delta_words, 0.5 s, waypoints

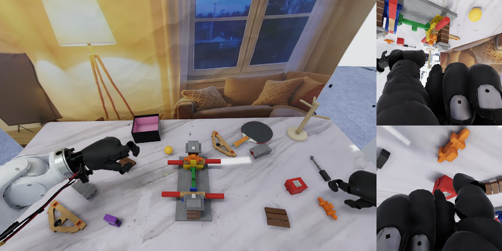R 480 527 217, -24 97 -5, 26 2 -96, 26, tips -56 -113 190, -45 -147 200, -50 -116 104, -25 -109 113, -14 -106 107. L -177 422 288, 76 65 -3, 36 -38 86, 20, tips -18 123 206, -7 139 204, -23 116 122, -2 109 119, 11 106 112. Camera 619, -1 69 72, 100 2 0

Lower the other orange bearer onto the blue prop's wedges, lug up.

R right 8 down 13 near 5 tipnear 1 cw 2 tipleft 1 open 3i500500500l500500500 L right 0 open 2t501500500i500499499l500500500
